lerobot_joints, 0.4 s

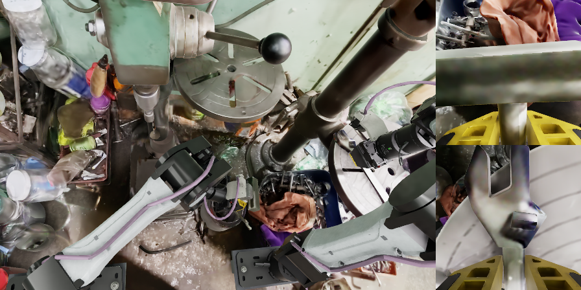R joints -49 100 71 -55 -7 -70, 231 -462 466, 16 -1 -99, 36 -93 6, 17. L joints -52 169 73 58 42 21, 196 -220 189, -17 -87 -46, -98 14 10, 20. Camera 21 39 1013, 41 -21 -89, -10 -98 19
{"right_j1.pos": -49.3, "right_j2.pos": 99.8, "right_j3.pos": 71.1, "right_j4.pos": -55.0, "right_j5.pos": -6.7, "right_j6.pos": -70.4, "right_grip.pos": 18, "left_j1.pos": -52.3, "left_j2.pos": 168.8, "left_j3.pos": 72.7, "left_j4.pos": 58.3, "left_j5.pos": 42.0, "left_j6.pos": 21.0, "left_grip.pos": 21}

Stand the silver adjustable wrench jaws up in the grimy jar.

{"right_j1.pos": -48.3, "right_j2.pos": 94.8, "right_j3.pos": 74.4, "right_j4.pos": -59.6, "right_j5.pos": -5.6, "right_j6.pos": -61.8, "right_grip.pos": 0, "left_j1.pos": -51.5, "left_j2.pos": 172.3, "left_j3.pos": 71.4, "left_j4.pos": 56.7, "left_j5.pos": 40.6, "left_j6.pos": 22.0, "left_grip.pos": 0}
